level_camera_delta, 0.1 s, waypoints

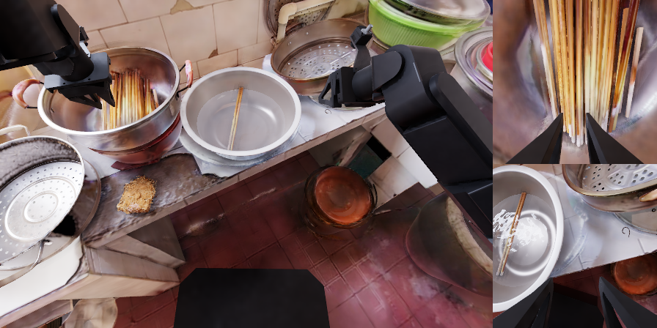R 195 353 378, -30 82 49, 95 21 22, 49. L -300 338 348, -4 99 13, 96 0 28, 24. Base. Camera 520, 0 86 50, 100 0 0

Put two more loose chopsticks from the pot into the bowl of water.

R500500500500500499501 L499508505500501500502 B500500500
